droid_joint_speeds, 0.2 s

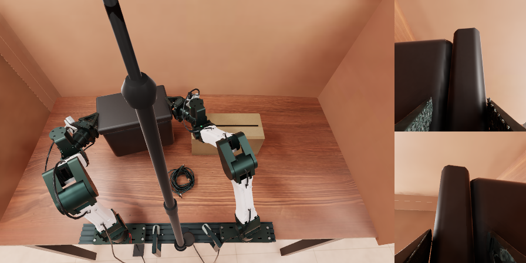R joints 26 120 79 35 -23 81, 519 66 234, 66 74 -9, 3 -14 -99, 51. L joints 33 95 46 41 53 -77, 425 370 234, 94 -33 -9, 5 -13 99, 51. Camera -166 -41 1002, 56 -2 -83, -1 -100 1

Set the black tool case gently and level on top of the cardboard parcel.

[0.04, 0.00, 0.01, 0.01, -0.09, -0.01, 0.57, 0.00, 0.04, 0.01, 0.06, 0.08, -0.03, 0.56]
